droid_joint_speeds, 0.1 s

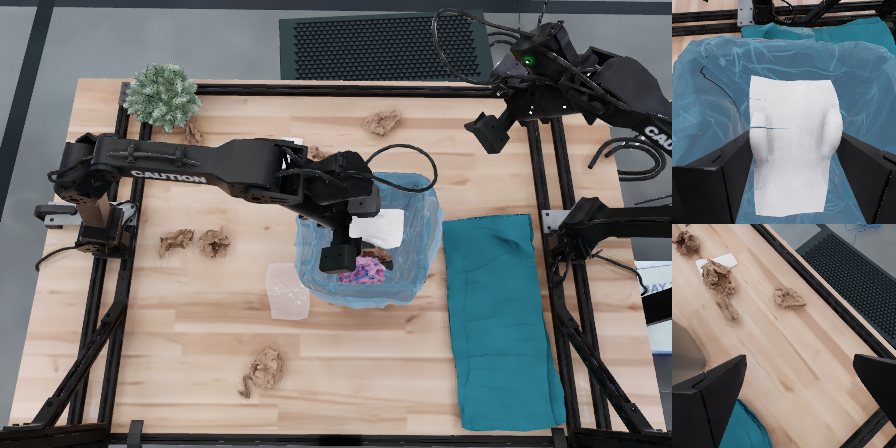R joints -39 63 67 -59 -1 -1, 176 -246 249, 35 45 -82, 78 -62 0, 79. L joints -3 107 105 -47 0 1, -37 -45 243, -5 -63 -77, -100 7 0, 57. Camera -298 11 1019, 32 0 -95, 1 -100 1

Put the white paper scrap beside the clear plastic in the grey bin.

[0.00, 0.00, 0.00, 0.00, 0.00, 0.00, 0.01, 0.01, 0.00, 0.08, -0.08, 0.01, 0.00, 0.00]
